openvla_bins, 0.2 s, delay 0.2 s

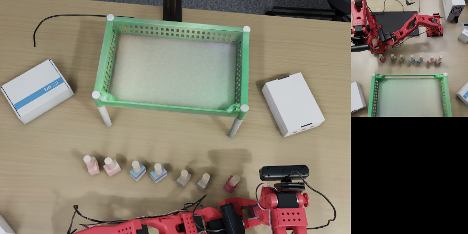R 181 185 762, -2 34 94, -27 90 -33, 14. L 182 204 791, 91 -10 41, -23 -93 29, 22. Camera 831, 2 -36 -93

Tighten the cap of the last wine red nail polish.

129 129 128 127 147 180 0 128 128 128 128 128 128 0
